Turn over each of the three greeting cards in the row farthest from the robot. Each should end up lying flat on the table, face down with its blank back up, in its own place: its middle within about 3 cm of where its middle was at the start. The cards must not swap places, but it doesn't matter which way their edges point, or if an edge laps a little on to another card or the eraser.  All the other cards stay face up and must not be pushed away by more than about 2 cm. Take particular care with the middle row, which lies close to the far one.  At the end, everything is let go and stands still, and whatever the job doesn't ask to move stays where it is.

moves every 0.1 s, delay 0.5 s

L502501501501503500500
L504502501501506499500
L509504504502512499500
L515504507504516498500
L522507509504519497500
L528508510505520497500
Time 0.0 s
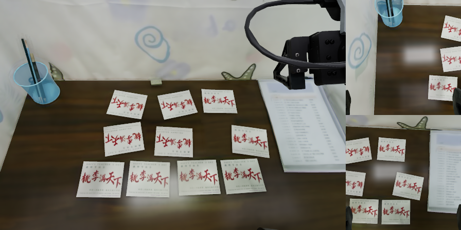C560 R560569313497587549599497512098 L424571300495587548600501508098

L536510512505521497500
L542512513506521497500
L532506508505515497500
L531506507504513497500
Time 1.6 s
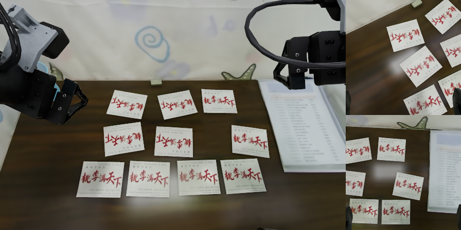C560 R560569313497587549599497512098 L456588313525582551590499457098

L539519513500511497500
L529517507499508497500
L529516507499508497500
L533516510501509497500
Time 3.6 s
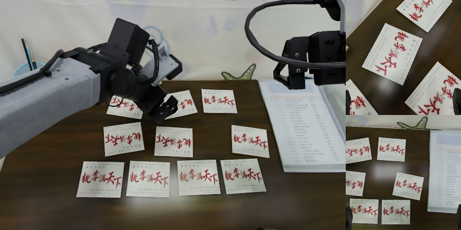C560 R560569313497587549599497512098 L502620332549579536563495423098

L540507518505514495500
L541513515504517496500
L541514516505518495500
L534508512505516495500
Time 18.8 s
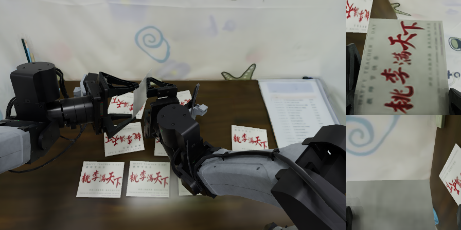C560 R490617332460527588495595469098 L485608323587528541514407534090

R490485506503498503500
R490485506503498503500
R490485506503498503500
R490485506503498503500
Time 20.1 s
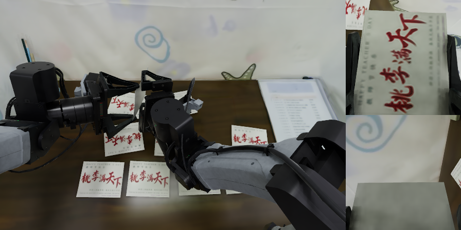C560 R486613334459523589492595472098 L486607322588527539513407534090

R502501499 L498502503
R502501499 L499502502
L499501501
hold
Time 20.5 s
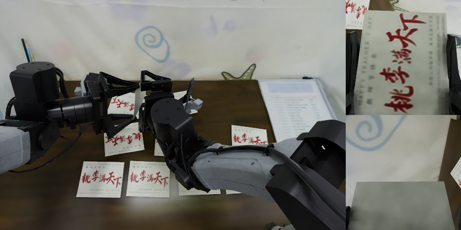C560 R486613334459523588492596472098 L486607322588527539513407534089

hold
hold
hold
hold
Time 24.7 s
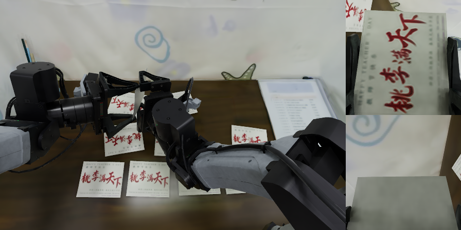C560 R485613334455522587491595471094 L485608322587528540514407534089

R501501499500500500495
R501501499500500500495
R501501499500500500508
hold
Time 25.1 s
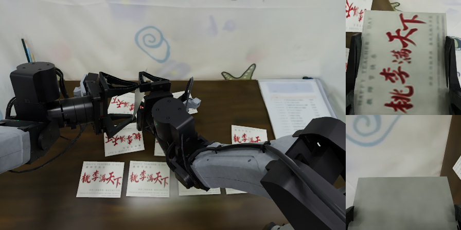C560 R485613334456521587490595471089 L485608322587528540514407534089

hold
hold
hold
hold
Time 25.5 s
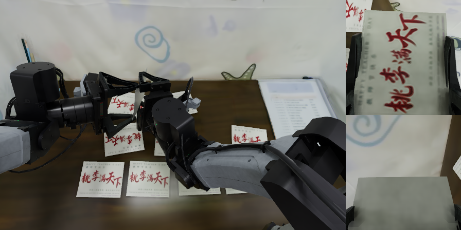C560 R485613334456521587490595471089 L485608322587528540514407534089

hold
hold
hold
hold
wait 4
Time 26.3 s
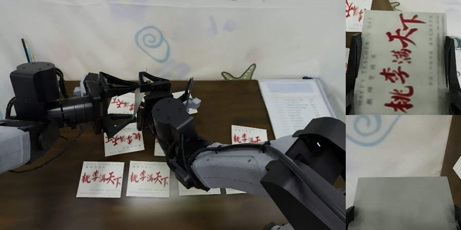C560 R485613334456521587490595472089 L485608322587528540514407534089

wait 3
L500500501500500500514
L500500501500500500509
L500500501500500500505
R499498501
R499498501
R499498501
R500497501 L498500500
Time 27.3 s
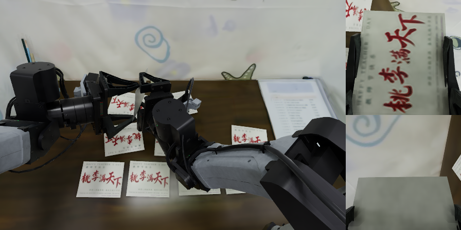C560 R485614334456522587490595471089 L485608322587528540514407534098

R501497501 L496500499
R505497501500500497500 L492499497502501501500
R509497501499500494500 L488498495504503503500
R513493502499500488500 L487500499511507507500
R517488504500499484500 L490500503520512509500
R520485508502498481500 L500504509526515511500
R520481511503497480500 L508512511526517513500
R523480514503497480500 L513515511526517513500
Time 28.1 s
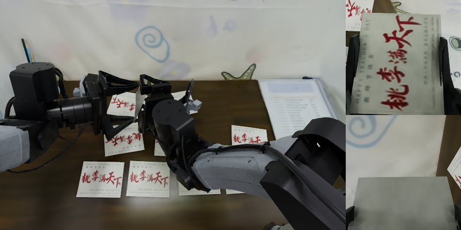C560 R486616333457527586494594468089 L484609322587530539515408537098

R525481515503496479500 L516514511527517514500
R528483517503496479500 L518515511527517514500
R529485517503496478500 L518516512526517514500
R530488517503495478500 L517518512526516514500
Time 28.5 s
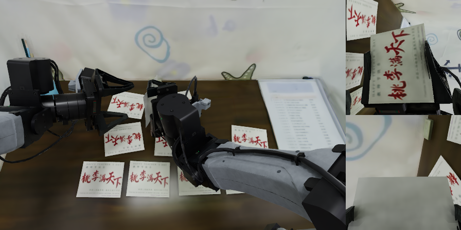C560 R495619333465542584514591460089 L482611325588533534527406521098

R530488518503495478500 L517518512526516515500
R531490518502495477500 L517519512525516515500
R530491519502495477500 L516519513526516515500
R531495520501495476500 L515521512525516515500
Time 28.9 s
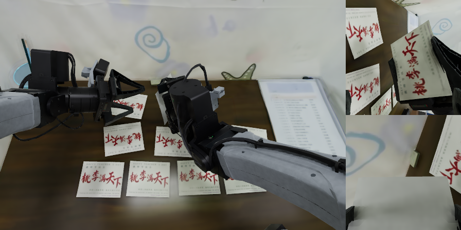C560 R506621336476553581535583456089 L487616329589537527539408495098

R533500520500496475500 L515522511525516515500
R534505519499497474500 L515522511525516515500
R535507519499498473500 L515523511524516515500
R535509520499498473500 L514524511524516515500
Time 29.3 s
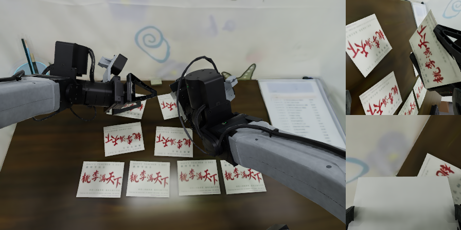C560 R518623339487560579554571455089 L492621333588543521548418469098

R536510520498499472500 L512524511523516515500
R534511520499499472500 L510524509523516515500
R532510521499499472500 L509523508523517515500
R529511520499499472500 L507522506523517515500
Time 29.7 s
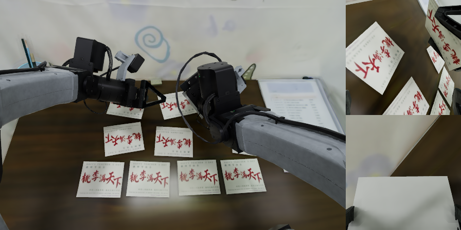C560 R529627343499565576570555455089 L498627337584551518551434445098

R526511518499500473500 L505521505522516515500
R519504514500500480500 L503516502517512511500
R516503512500501481500 L502514501516512511500
R514502514500501481500 L502513501515512511500
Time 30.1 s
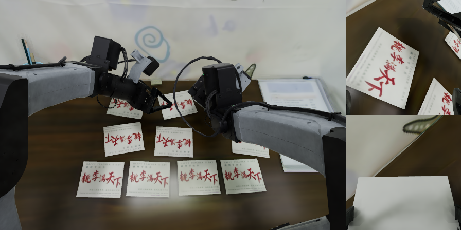C560 R539634347515567573583532454089 L501634341580558517549455425098

R511503512500501483500 L502512501514511510500
R509503510500501488500 L502512499513511510500
R507500510502501492500 L501511498512510510500
R505500511503501494500 L501510498511510509500
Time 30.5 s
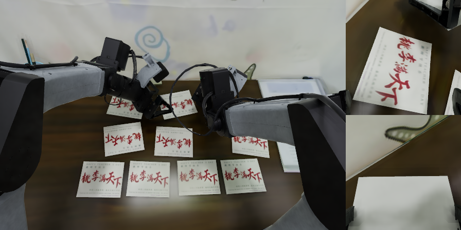C560 R545640349527564572588513455089 L502638342575563519542475413098

R504499509502501496500 L501509498509508507500
R504501508501501496500 L501508498506506506500
R503501508502501497500 L501508497504505504500
R502500509502501498500 L501508497503504503500
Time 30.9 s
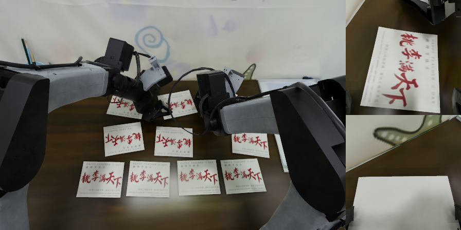C560 R548644351535562570589501455089 L503640343571567520535491407098

R502499508 L502507497502503503500
R502497508 L502507497501502502500
R502497508 L502506497
R501497507 L502506496
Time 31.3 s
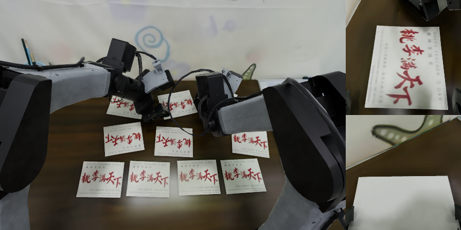C560 R548646351536561570589499455089 L502641343569569521530499405098

R501497507 L502505497
R501497507 L501504497
R501497507 L500504498
R501497505 L499503498
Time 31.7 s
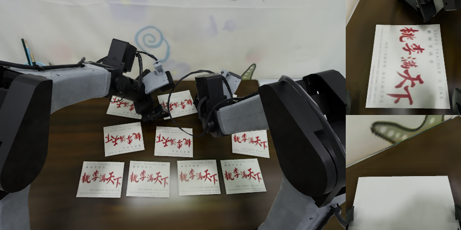C560 R548646352536561571589499455089 L502642343569569522529501404098

R502497503 L499503498
R502497502 L499502498
R501498502 L499502498
R501498502 L499502498
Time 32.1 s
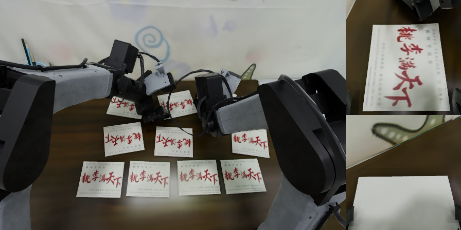C560 R548646352536560571589499455089 L503643343568570521528502404098

L499502498
L499502498
hold
hold
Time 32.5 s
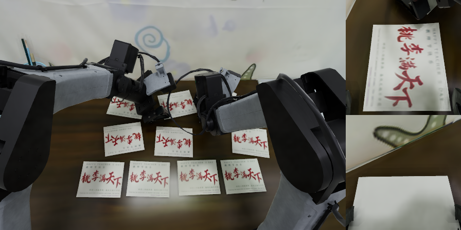C560 R548646353537560571589498455089 L503643343568570521528502404098

hold
hold
R500500500500500500514
R500500499500500500510
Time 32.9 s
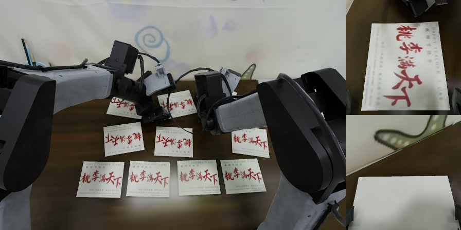C560 R548646353537559571589499455089 L503643343568570521528502404098

R500500500500500500506
hold
hold
hold
R499492502502500501500
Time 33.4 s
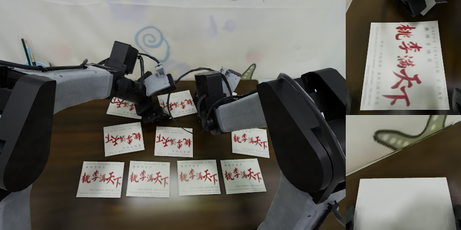C560 R548646353537559571589499455098 L503643343568570521528501404098

R499483504505500501500
R496470497505500502500
R494457490505500503500
R493456489505500504500
R489461482505500507500
R485470473502500509500
R482470468502500511500
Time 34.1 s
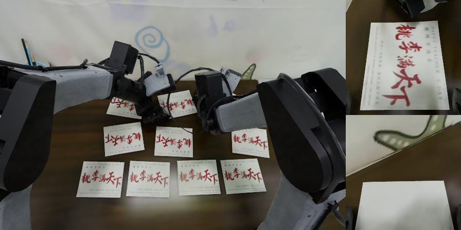C560 R548644353537559571589499455098 L503643343568570521528501404098

R485477474503500510500
R484481472503501511500
R483485466501500512500
R480481462502500513500
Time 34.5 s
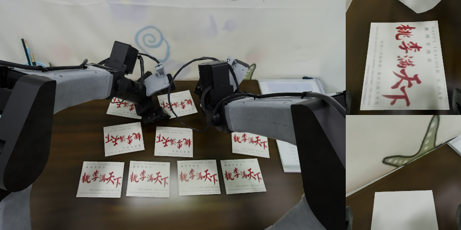C560 R547630350536558573589503454098 L503643343568570521528501404098

R484483471503501512500
R485488473502501511500 L502501499
R488495473500501510500 L504503499500501500500
R488494474501501510500 L505503499
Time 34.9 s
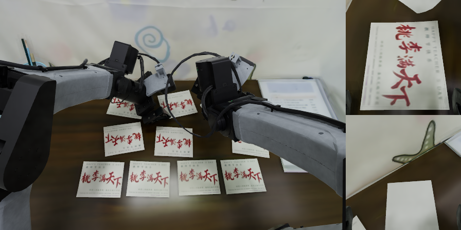C560 R542622342531559574588511455098 L503643343568570521528501404098

R490494477501501509500 L506504499
R492498479500501507500 L507503499
R494500481500501506500 L507502498
R496502485500501504500 L506502498
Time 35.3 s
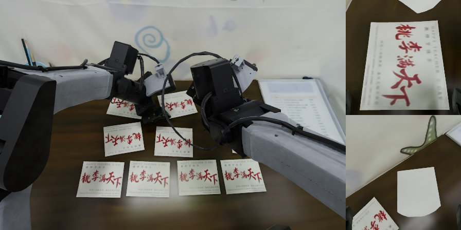C560 R537615336525560576587520455098 L503643343568570521528501404098

R498503486499501504500 L504504499
R498504485499501504500 L503506499
R497502485500500505500 L503507498
R496501485500500506500 L503507498
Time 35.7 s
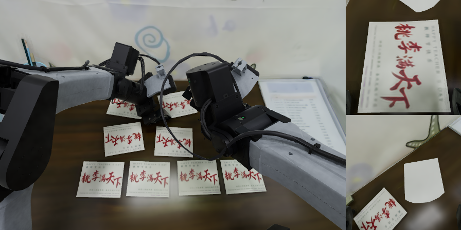C560 R533611330521560577585528456098 L504644343569570521527502404098

R497504485499500505500 L503506498
R497507487498500504500 L503505498
R498508489498499502500 L503503498
R499509490498499502500 L503502499
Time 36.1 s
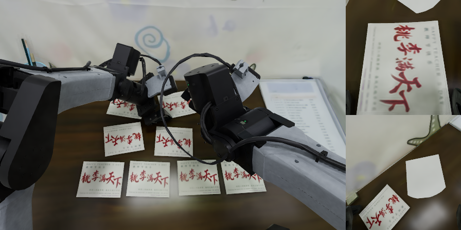C560 R532609329519560578584532455098 L504645343569570521527502404098

R499509490 L503502499
R498509490 L502502499
R498509491 L502502499
R498506493
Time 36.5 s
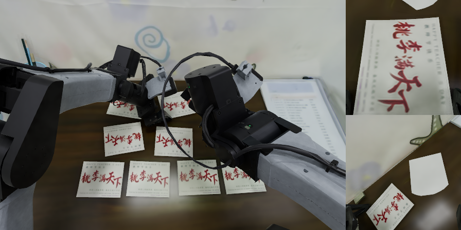C560 R532608327518559579582535455098 L504646342569570521527502404098

R499504496
R498503497
R499502499
hold
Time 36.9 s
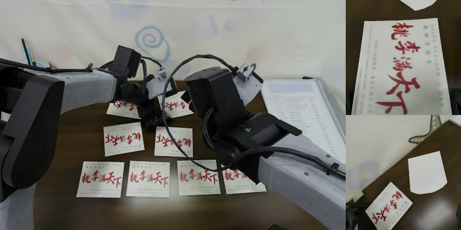C560 R532609326517560578582535455098 L504646342569570520527502404098

hold
hold
hold
hold
